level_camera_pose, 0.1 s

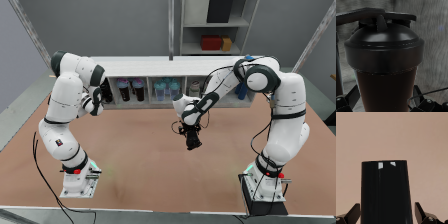R 165 935 704, 34 94 -10, 94 -34 1, 89. L -519 831 1074, 32 21 92, 94 1 -33, 88. Camera 967, -1 70 71, 100 1 0
R541734426534594490594466501089 L370708518532521592594501467088

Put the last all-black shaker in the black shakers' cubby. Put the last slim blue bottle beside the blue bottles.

R541733426534594490594466502089 L371708518532522592594501467089
